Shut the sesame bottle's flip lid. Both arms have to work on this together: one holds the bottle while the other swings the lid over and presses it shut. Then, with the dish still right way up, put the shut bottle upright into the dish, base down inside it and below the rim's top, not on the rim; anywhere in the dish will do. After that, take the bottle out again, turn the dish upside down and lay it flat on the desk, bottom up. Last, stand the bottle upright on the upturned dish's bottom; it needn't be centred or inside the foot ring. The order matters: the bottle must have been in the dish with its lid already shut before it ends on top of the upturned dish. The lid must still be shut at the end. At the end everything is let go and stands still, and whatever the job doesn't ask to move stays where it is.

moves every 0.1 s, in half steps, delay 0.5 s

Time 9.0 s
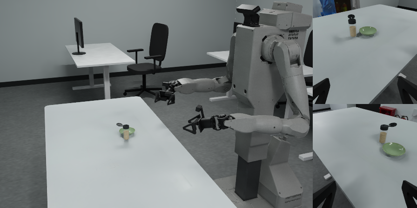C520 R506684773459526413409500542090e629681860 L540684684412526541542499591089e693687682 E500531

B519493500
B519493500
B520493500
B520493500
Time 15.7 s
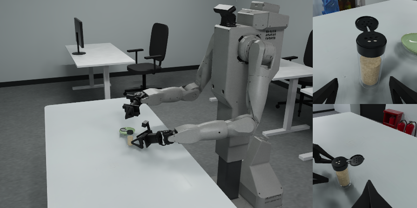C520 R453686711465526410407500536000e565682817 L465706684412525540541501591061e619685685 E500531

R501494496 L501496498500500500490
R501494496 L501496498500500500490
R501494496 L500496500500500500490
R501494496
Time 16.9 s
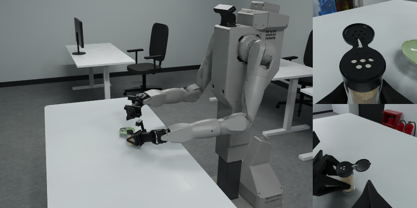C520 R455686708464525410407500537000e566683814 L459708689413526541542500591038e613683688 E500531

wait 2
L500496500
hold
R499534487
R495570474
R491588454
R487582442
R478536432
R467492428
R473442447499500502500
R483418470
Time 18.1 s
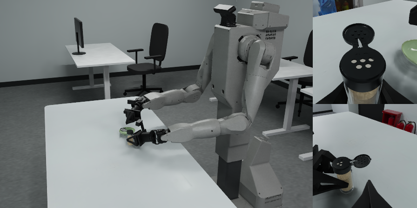C520 R454698704464526410407500537000e566683810 L459708689413526541542500591038e613683688 E500531

R504420484506500500500
R514436492514500497500
R529452490518500496500 L499496502
R542462484518500496500 L499496502
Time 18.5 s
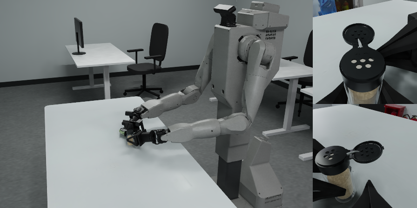C520 R451702692464527410407502537000e563681802 L459708689413526541542500591038e613683688 E500531

R544484484517500496500
R542502486515498495500
R524522494508498495500
R511530500
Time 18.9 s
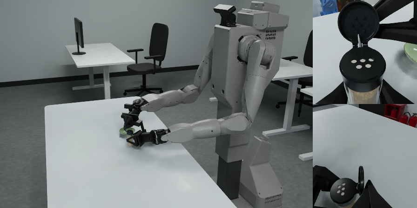C520 R454691689465535413407501538000e561680800 L459708688412526540541500591038e613683688 E500531

R503530503
R501530503
R501520503
R501510503
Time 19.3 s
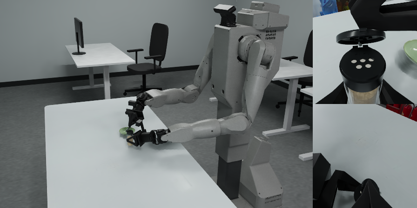C520 R461689686467544417407500537000e562680800 L459708688412526540541500591038e613683688 E500531

R501510503 L500496500
R501510503
R501510503
R502510505
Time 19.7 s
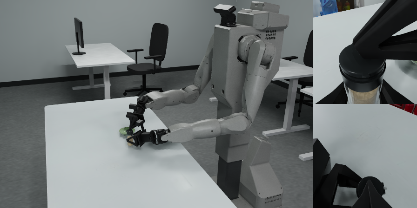C520 R461692686467543416407500536000e562680801 L459708688412526540541500591038e613683688 E500531

R500508504
R500508504
R500508504
R501506503
R501506503 L500496500
R501504503
R501504503
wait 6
L500496500
hold
R508480524505498504514
R514458548508496507505
R515462574515488518505
R504468570514486525500
R495468575519484530505
R498464561515484527500 L500496500
R506462564517478530506 L499466502
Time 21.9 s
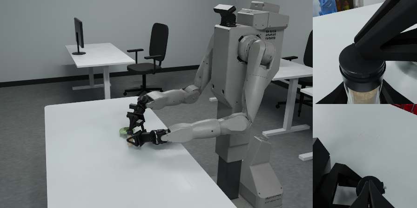C520 R463692689468547418407498536007e562680805 L460708688413526541542500591038e613683688 E500531

R501466560515482529506 L499466502
R504468570519480530500 L499444504
R502468563517482528500 L498458499
R505470566520476531500 L492456527
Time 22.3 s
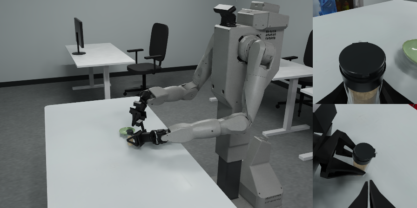C520 R464693704468554423405480525003e560680821 L459708688412526541542500591038e613683688 E500531

R503472555517476528500 L493474525
R505474560520472531500 L491470546
R499470555517476528500 L493476540
R501470560522466532509 L486482572
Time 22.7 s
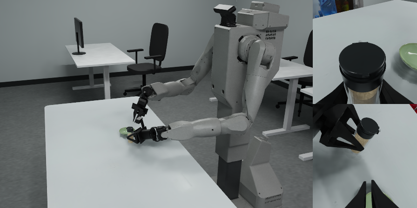C520 R465692718466560427409461510007e557675836 L460701690413527541542500591038e614684688 E500531

R498472546519468529509 L489490552
R499474555523462534505 L486492578
R498474544519470529500 L490490556
R504476553524464533504 L485490574
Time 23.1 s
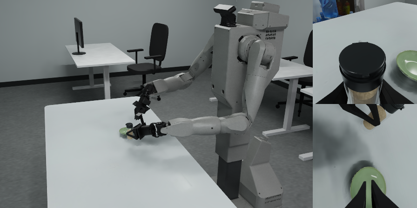C520 R467694730466565432417445489007e554669851 L458698695412527540541501591038e613684690 E500531

R501480566530456539504 L481492602
R504478557526460533504 L479492607
R496476545519474524500 L481492614
R497472514506486513500 L487504570
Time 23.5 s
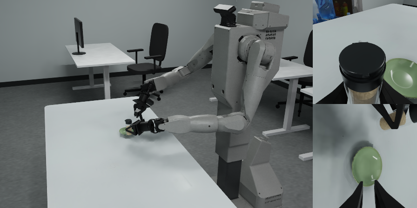C520 R467695742467570436435435462016e551660863 L456698706412527539541501591038e611685696 E500531

R504470489498490506500 L491516531
R510474480496494500500 L495510507e496494492
R509476482497494501500 L496498494e499496485
R508474484497494501500 L498492495
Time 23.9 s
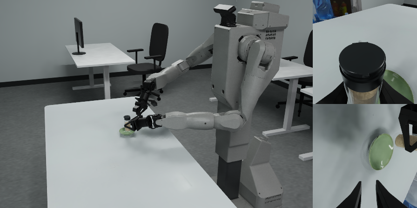C520 R466697756465575444459434437021e550652873 L453698726413527541542500591038e609685704 E500531

R506474483497494501500 L496486494
R502478488 L496484499
R500486494 L496484500
R501492496 L498488499
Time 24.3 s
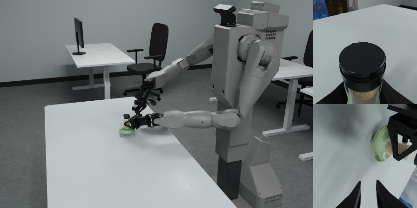C520 R466696757465575444461434436021e550650875 L452703731413528541542500591038e608685707 E500531

R503496497 L498490499
R501496498 L500494500
R500496500
R500496500
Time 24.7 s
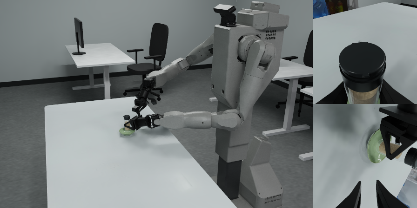C520 R467693755465574442463433436021e550649875 L452702730413527541542500591038e608684706 E500531

R500496500
R500496500
R500496500
hold
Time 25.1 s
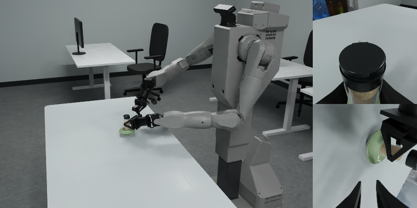C520 R467693754466574442463433436021e550649875 L452701730413527541542501591038e608684706 E500531

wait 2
R500496500 L500510500
L498524499
L500530500
L500528500
L501514503
L500504504e498496489
L500502504501500498527e498496489
L499502502498502499527
L500502496498500499520
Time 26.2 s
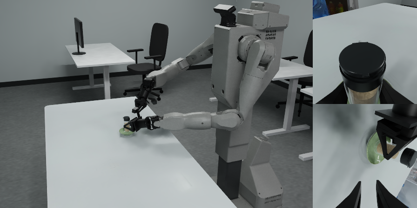C520 R467693754466574442463433436021e550649875 L452706730412526541542501591038e607684706 E500531

L502504494
L503504499
hold
hold
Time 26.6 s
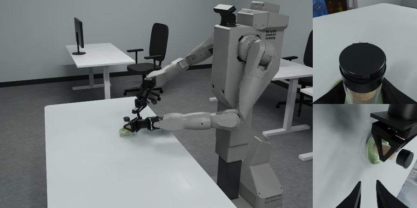C520 R467693754466574442463433436021e550649875 L451705731412525541542500591061e607684705 E500531

hold
hold
hold
hold
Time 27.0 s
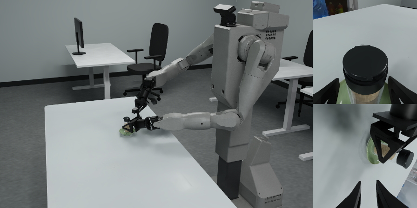C520 R467693754466574442463433436021e550649875 L451705731412525541542500591064e607684705 E500531

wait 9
L500496500500500500463
L500496500500500500463
L500496500500500500477
L500498500500500500490
L500496500500500500490
L500496500500500500490
L503462497
L504430495
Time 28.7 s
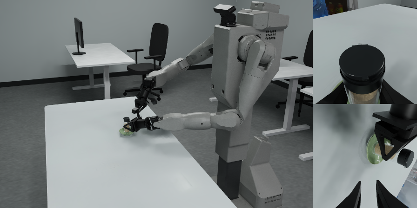C520 R467693754466574442463433436021e550649875 L451705731412525541542500591038e607684705 E500531

R491516484 L530430466
R481534470 L553448438
R478546456 L578476405
R481548448 L596504390
R482536457 L597510399
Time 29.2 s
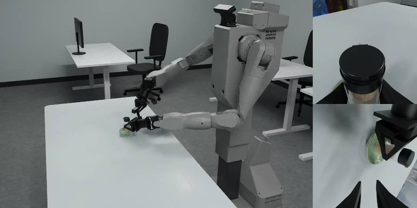C520 R467693754466574442463433436021e549650874 L453702730413528541542500591038e609685703 E500531

R481528465 L589500409
R488512481 L563492438
R495502492 L541486458
R497496501 L518488485
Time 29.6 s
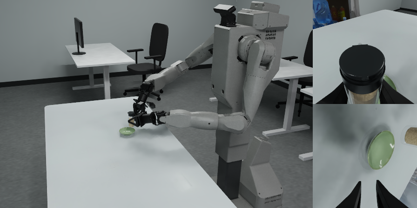C520 R464701748466574442463433436021e548654868 L464694715412526540542500591038e620687695 E500531

R497496501 L508490501
R497496501 L500488506
L498488506
R497496501 L498488506
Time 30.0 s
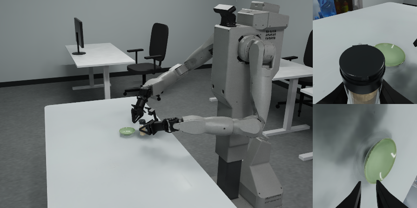C520 R462705742467574441463433436021e547658861 L478696698412527538540501592038e633688687 E500531

L498488506
L499490504
L499490504
L499492502
L499494502
L500496500
hold
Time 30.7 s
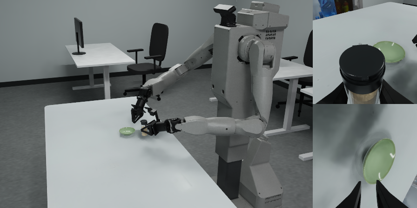C520 R462705742467574441463433436021e546658861 L479696698412527539541501591038e635688686 E500531

hold
hold
hold
hold
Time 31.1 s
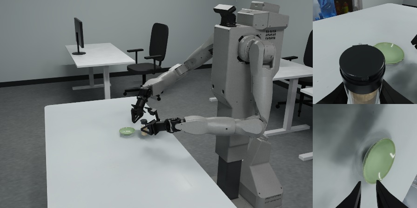C520 R462705742467574441463433436021e546658860 L479695698412526539541501591038e635688686 E500531

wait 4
R493516491
R483536483
R481540478
R492530469
R493520472
R490514475
R493508485498500499479
R499502491498500499479
R502498494500500500492
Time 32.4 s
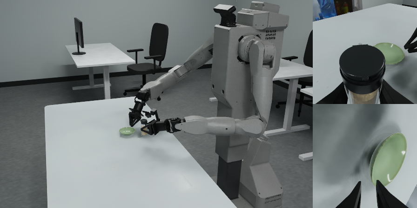C520 R458713741466574442463433435021e546660857 L479695699412526539541501591038e635688686 E500531

R503496497500500500495
R503496499500500500495
R503498499500500500495
hold
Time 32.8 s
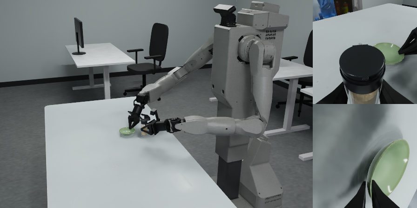C520 R457715738466574441463432436005e545661853 L479695699412526539541501591038e635688686 E500531

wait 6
R501496498
R501496498
R500496500
hold
hold
R498496499
R498464499498502499496
R499432497497502497495
R498432493474520484496
R486444497455540472496
R492468499449548466496
R514500497451544460496
R521502484447544459496
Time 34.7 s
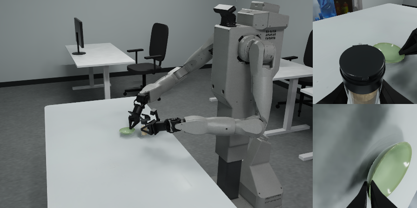C520 R459712737468575442462434435005e546662853 L479695699412526539541501591038e635688686 E500531

R516488480447544459496
R506476483449540453496
R504474484451534450496
R502472484451534448496
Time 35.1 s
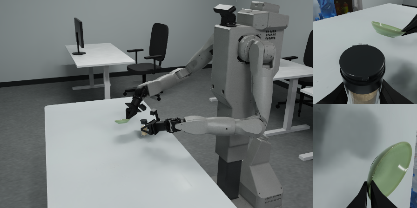C520 R453701738461560430433429477005e552666853 L479695699412526539541501591038e635688686 E500531

R502476484452534446496
R504480482450532445496
R507484481450530445496
R504488482451528443496
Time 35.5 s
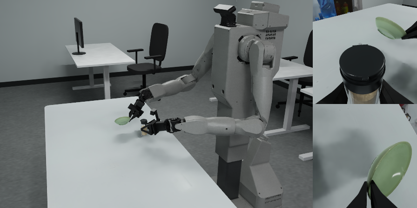C520 R455699736457547423413456521005e564676845 L479695699412526539541501591038e635688686 E500531

R503488482450526441496
R501488479450524441496
R501490481450524441496
R503494482447524437496
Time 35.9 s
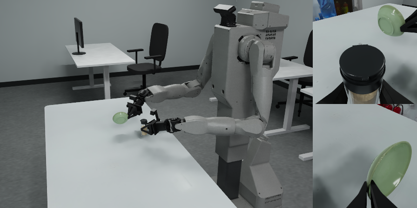C520 R454694734455538419413502550005e572684832 L479695699412526539541501591038e635688686 E500531

R503496480444522432496
R501498479442520427496e528490385
R500498477437520423496e522482378
R500498477441518429496e514482405
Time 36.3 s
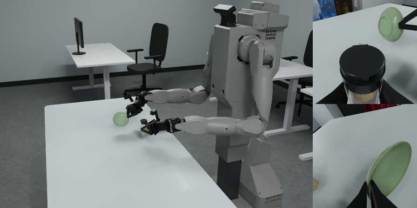C520 R453693733454530417433550555005e580688814 L479695698412526539541501591038e635688686 E500531

R499492474445516437496e509484437
R500488478456510452496
R495490490468508465496
R492488499485506484496e499492487
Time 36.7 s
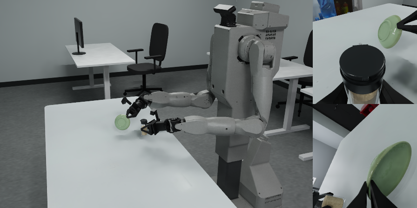C520 R453695732453523415471587540005e586688797 L479695698412526539541501591038e635688686 E500531

R498486495494502498496e498498506
R499486497
R495492509
R495492509
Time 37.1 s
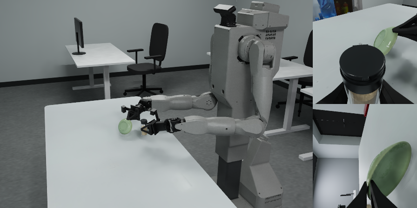C520 R453696730452516414506599515005e588686786 L479695698412526539541501591038e635688686 E500531

R495492507
R497492503
R497492501
R499494502
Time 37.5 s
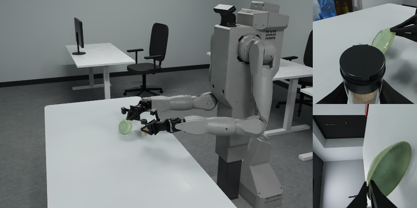C520 R454695727452515413508599513005e588686784 L479695698412526539541501591038e635688686 E500531

R499496502
L500496500
hold
hold
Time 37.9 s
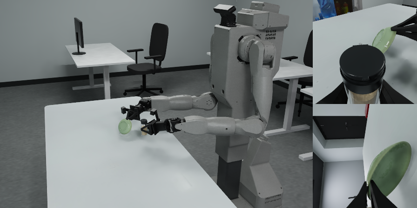C520 R453695728452515414507599513005e588686785 L479695698412526539541501591038e635688686 E500531

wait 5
R501510498
R500520500
R500522504501500498514e494508551
R504514506503498499510e494510562
R510512519504498500530
R508514535510502497521
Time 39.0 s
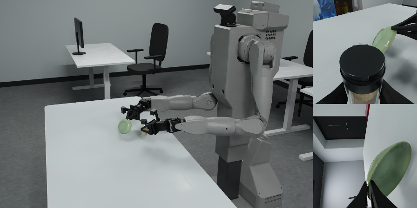C520 R453694728451513414507599511005e587686786 L479695698412526539541501591038e635688686 E500531

R512516526510500495534e506506551
R514518514511498493523e502506563
R511526515515498493530
R503530527517502494519
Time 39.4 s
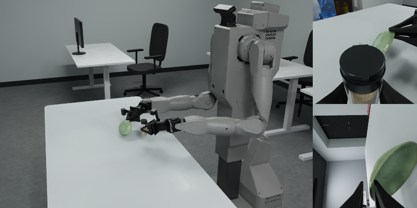C520 R453697728452513413507599511023e587688793 L479695698412526539541501591038e635688686 E500531

R503524514515502493521e493500548
R507522503515500493512e487498557
R510514512528496487506
R501506532542500479500
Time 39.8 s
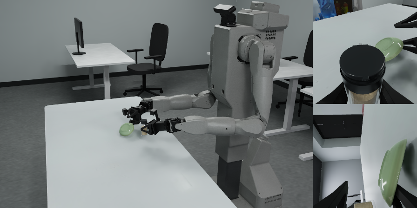C520 R455700732453521414511598518065e587689801 L479695698412526539541501591038e635688686 E500531

R510486536524500488500e492496540
R521476536507500498500e505498566
R536476563
R544488600507502498500
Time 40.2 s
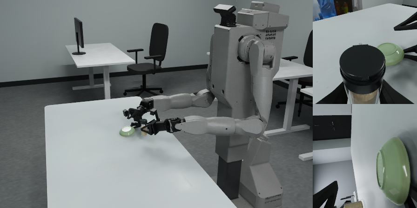C520 R457707734455536418518593531085e586689808 L479695698412526539541501591038e635688686 E500531

R543488580e535496590
R539484551e522490589
R521492529
R506496519
